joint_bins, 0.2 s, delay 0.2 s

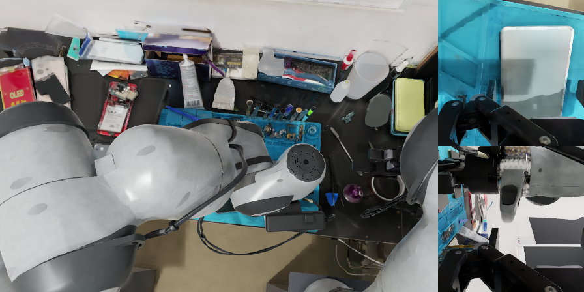R joints 22 25 -65 -142 58 57 -81, 311 -293 233, 1 100 0, 0 0 100, 88. L joints -51 23 -10 -131 8 154 -74, 256 -158 15, 0 0 -100, -16 99 0, 87. Camera 81 -28 961, 30 3 -95, 11 -99 0

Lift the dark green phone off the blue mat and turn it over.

128 128 128 128 128 128 128 255 128 129 128 128 128 129 129 153
